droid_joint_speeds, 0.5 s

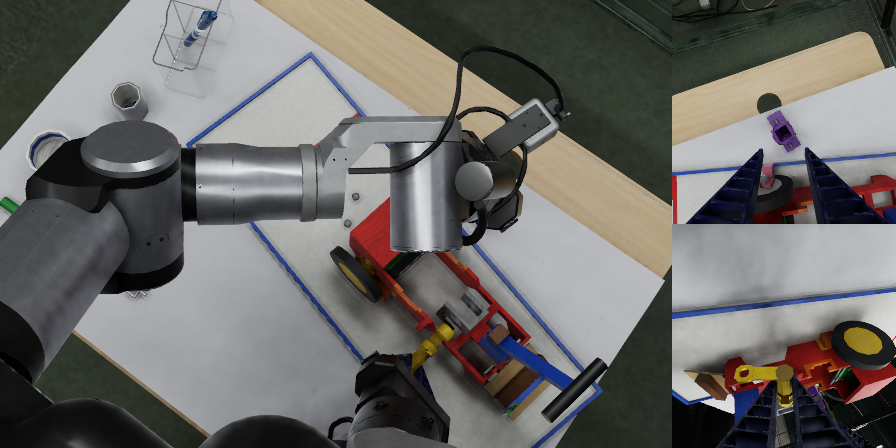R joints -60 -28 100 -112 -8 79 -136, 284 -10 89, 45 16 -88, 18 95 26, 16. L joints -56 23 -52 -70 33 61 52, 514 37 124, 48 -16 -86, -32 -95 0, 43. Camera 146 -2 1197, 19 14 -97, 59 -81 0

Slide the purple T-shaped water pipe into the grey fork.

[0.00, 0.00, 0.00, 0.00, 0.00, 0.00, 0.00, 1.00, -0.03, -0.09, -0.01, 0.23, 0.01, -0.13, 0.07, 0.57]
